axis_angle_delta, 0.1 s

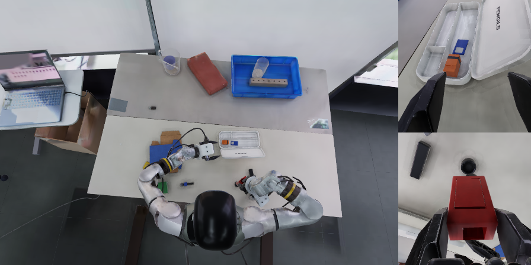R 156 -146 123, 20 17 -96, -62 79 1, 40. L 306 -37 68, 26 -85 -45, -96 -22 -15, 57. Camera 43 50 1084, 32 0 -95, 3 -100 1

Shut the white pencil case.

right position: 0.2 0.1 -2.3; rotation: -0.63 -0.67 0.40 0.5; gripper: 0.0
left position: -1.3 -0.3 -1.2; rotation: 0.03 -0.12 -0.99 0.4; gripper: 4.9
